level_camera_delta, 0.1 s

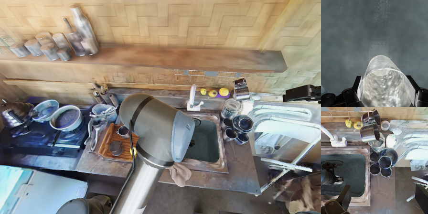R 397 338 253, 7 88 47, 99 -2 -10, 88. L 113 980 341, 0 100 0, 100 0 -7, 63. Camera 1055, -4 82 58, 100 4 0

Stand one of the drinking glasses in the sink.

L500500500500500500466
